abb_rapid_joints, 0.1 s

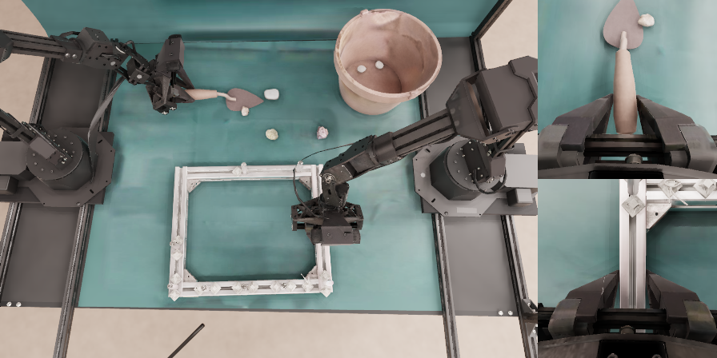R joints 10 16 32 -135 -47 64, -166 -138 22, -52 -2 -85, -4 100 0, 30. L joints 51 -2 54 107 -29 -70, 194 191 49, 4 -64 -77, -100 -9 2, 26. Camera -302 -6 895, 31 -1 -95, 2 -100 1
T_ROB_R: MoveAbsJ [10.2,16.2,32.2,-134.7,-47.5,64.4], vmax, fine, tool0;
T_ROB_R: g_MoveTo 30.0;
T_ROB_L: MoveAbsJ [51.3,-1.9,53.5,106.5,-29.4,-69.8], vmax, fine, tool0;
T_ROB_L: g_MoveTo 26.2;

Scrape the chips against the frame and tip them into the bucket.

T_ROB_R: g_MoveTo 0.0;
T_ROB_L: MoveAbsJ [43.0,-5.8,58.0,98.4,-21.9,-71.2], vmax, fine, tool0;
T_ROB_L: g_MoveTo 23.4;
